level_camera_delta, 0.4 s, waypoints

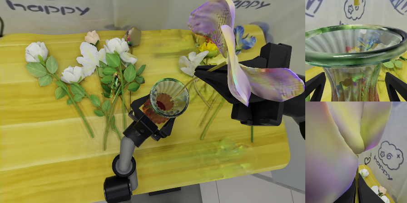R 100 227 77, -97 6 24, 23 -4 97, 3. L 99 498 75, 68 0 73, 73 1 -68, 80. Camera 658, 13 98 16, 99 -13 0

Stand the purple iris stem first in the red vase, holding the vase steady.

R504497503502500500497 L502502503499500500501
